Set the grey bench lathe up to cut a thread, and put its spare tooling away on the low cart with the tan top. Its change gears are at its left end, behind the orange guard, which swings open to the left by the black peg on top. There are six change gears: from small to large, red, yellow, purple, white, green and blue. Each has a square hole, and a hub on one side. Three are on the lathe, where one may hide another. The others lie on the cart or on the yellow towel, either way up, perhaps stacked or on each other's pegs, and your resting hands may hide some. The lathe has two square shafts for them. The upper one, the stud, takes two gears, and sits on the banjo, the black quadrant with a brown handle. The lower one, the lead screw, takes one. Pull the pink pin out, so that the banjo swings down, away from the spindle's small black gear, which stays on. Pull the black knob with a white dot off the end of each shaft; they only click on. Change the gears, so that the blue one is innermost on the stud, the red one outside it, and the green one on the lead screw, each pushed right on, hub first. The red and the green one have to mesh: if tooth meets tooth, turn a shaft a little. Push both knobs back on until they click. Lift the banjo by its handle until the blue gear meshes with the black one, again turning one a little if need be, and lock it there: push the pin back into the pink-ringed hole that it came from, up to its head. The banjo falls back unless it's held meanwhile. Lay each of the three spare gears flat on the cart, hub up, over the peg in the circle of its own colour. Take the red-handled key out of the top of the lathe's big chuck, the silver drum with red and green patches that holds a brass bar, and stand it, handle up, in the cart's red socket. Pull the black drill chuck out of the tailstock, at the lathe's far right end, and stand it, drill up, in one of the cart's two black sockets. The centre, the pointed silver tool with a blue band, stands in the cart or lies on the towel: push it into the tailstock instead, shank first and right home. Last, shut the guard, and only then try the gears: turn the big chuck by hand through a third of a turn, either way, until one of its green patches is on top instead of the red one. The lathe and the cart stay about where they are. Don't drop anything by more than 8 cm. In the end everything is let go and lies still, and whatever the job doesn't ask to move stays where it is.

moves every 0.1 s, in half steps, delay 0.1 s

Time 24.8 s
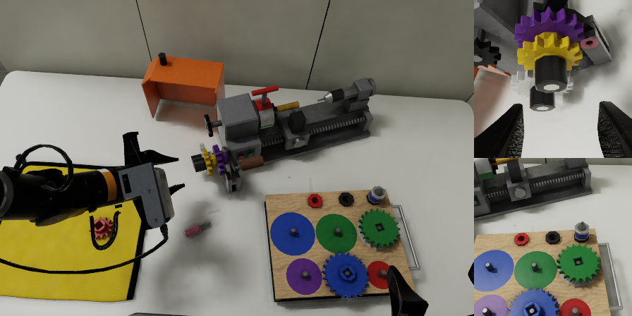C559 R558610279491550586600505508100 L474648331565558549524545414042

L502486510
L502486510
L502486510
L502486510
L500486510
L500486510
L502486510
L502486510
L502486510
L500486510
L500486510
L500486510
L502486510
L502486510
L502488508
L500490506
L500490506
L500492504
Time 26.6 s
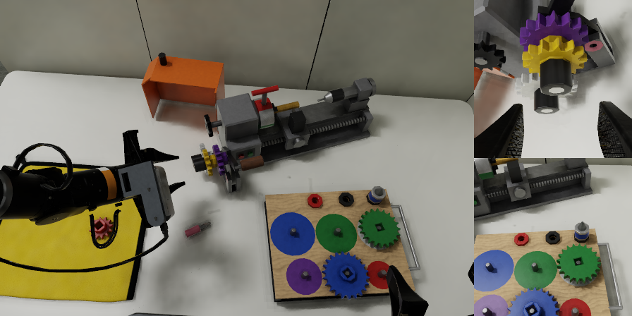C559 R558610279491550586600505508100 L474647331566557549524545414042

L502494504
L502494504
L500494504
L506500508504498500500
L513506511
L523518521508498500500
L529528523508498502500
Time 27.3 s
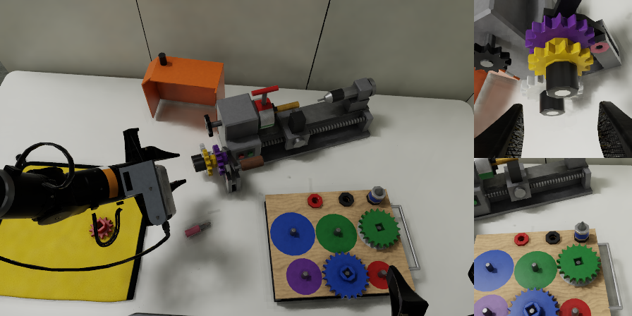C559 R558610279491550586600505508100 L475647333565556551525547416042

L529526523508500502500
L525522521506498500500
L523518517
L521514513
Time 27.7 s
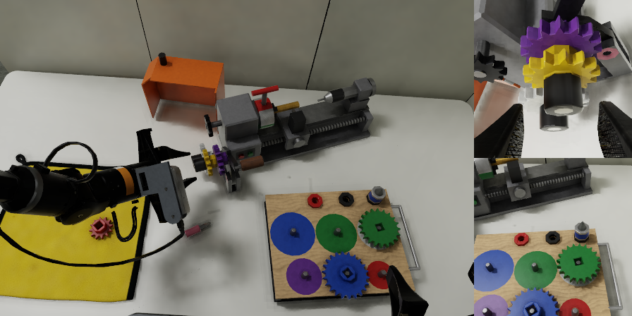C559 R558610279491550586600505508100 L478651336565555553525550417042

L517512511
L515512511
L512510507
L512510507
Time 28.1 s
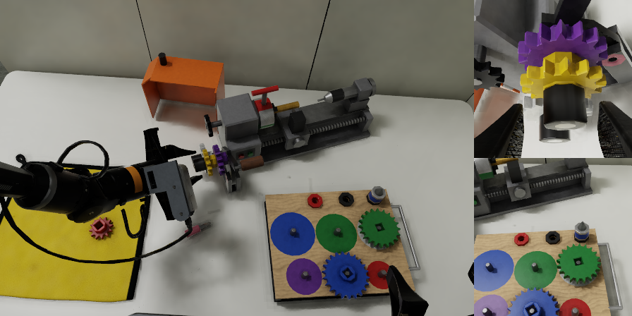C559 R558610279491550586600505508100 L481653338565554554525551418042

L512510507
L512508507
L508506504
L506504502
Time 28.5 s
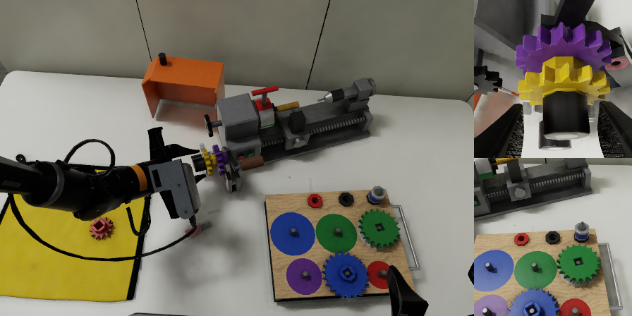C559 R558610279491550586600505508100 L482654339565554554526551418042

L504504500
L504504500
L504502500
L504502500
L504502500
L504502500
L504504500
L502504500
hold
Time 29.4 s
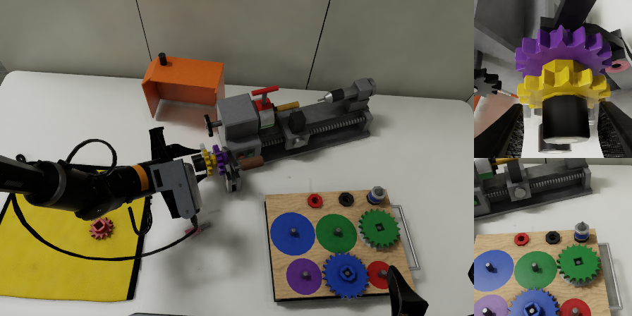C559 R558610279491550586600505508100 L483654339565554554526551418042

hold
hold
L500502500500500502460
L502500500500500500460
L500500500500500500474
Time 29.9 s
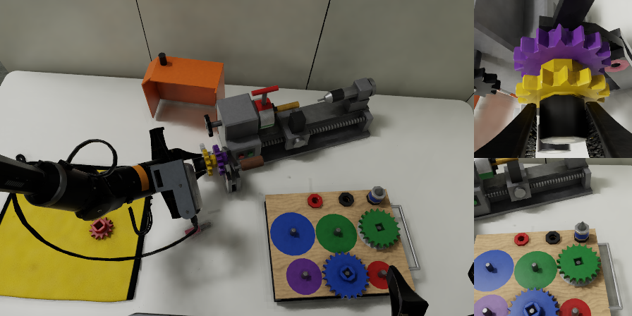C559 R558610279491550586600505508100 L483655339565554554525551418025

L500500500500500500477
L500500500500500500477
L500500500500500500477
L496500500
L492500498
L476500493
L457500488
L452494464494502498490
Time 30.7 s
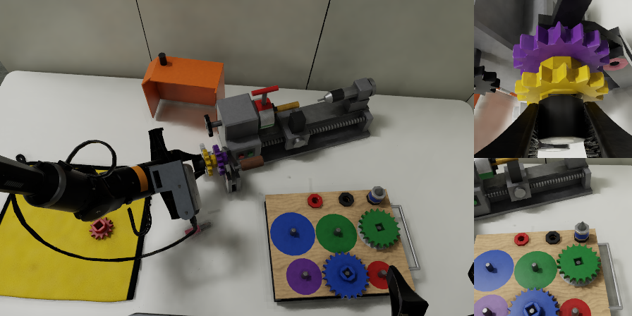C559 R558610279491550586600505508100 L482655339565554554525551418024

L451488440486502495490
L482488413473506489490
L513490395465510486490
L551514405457510486490
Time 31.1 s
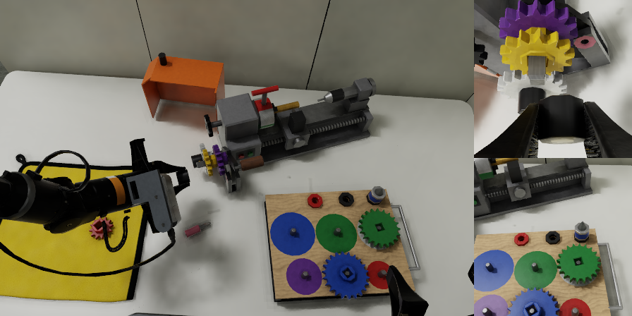C559 R558610279491550586600505508100 L476653331567556550526545415024

L578536420453512488490
L595560429450510492490
L605572433448510495490
L585576440456506498490
